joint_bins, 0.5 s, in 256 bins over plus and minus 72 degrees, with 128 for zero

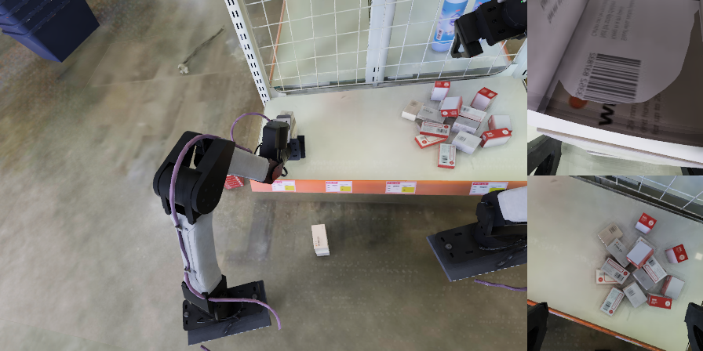R joints -12 75 92 -80 -5 -11, 276 -353 435, 47 -1 -88, 0 -100 1, 90. L joints -37 122 57 28 -13 -10, 428 38 144, 75 -29 -60, -35 -94 1, 76. Camera -113 41 831, 54 12 -83, -19 -95 -26

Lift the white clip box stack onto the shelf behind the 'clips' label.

128 128 128 128 128 128 255 127 105 113 117 126 126 228
